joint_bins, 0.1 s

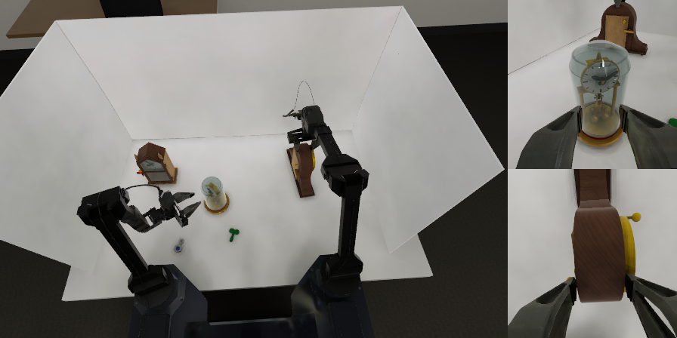R joints 4 31 -19 -1 81 -2, 486 -255 181, -6 -1 -100, 11 -99 0, 50. L joints 18 20 60 77 -74 -9, 313 193 132, 54 -80 -26, -83 -55 -2, 39. Camera -163 -31 1092, 53 -1 -85, -6 -100 -2

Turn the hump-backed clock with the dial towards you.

127 128 128 128 128 146 141 128 128 128 128 128 128 149
